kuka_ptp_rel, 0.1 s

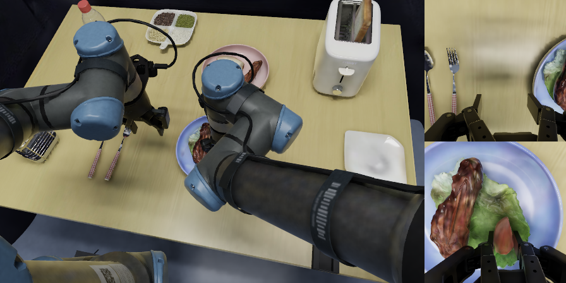R joints -30 -115 -110 -45 90 32, 391 88 28, 0 0 -100, 46 -89 0, 29. L joints -76 -85 -133 -52 90 10, 389 297 94, -1 0 -100, 6 -100 0, 66. Camera 64 0 750, 43 17 -89, 19 -98 -9

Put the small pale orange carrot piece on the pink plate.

R: PTP_REL {A1 0.03, A2 0.88, A3 0.36, A4 -1.25, A5 0.00, A6 0.24}
R: GRIP(11.0)
L: GRIP(66.2)
